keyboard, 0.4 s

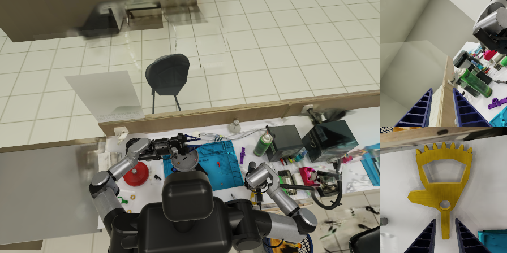R 348 1308 334, 14 99 -3, -99 14 -2, 29. L 25 979 479, 99 -15 2, 13 78 -61, 32. Camera 1323, -2 86 51, 100 2 0

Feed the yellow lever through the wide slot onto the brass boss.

R> r1 x29 L> x1
